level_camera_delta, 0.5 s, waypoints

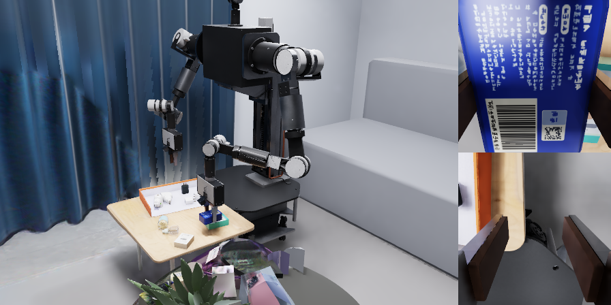R -282 766 1961, 1 100 0, -56 0 83, 33. L -76 825 1500, 0 100 0, -54 0 84, 51. Base. Camera 898, 0 34 94, 100 0 0

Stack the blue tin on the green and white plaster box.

R500500500500500500501 L518501564500512500496 B500500500
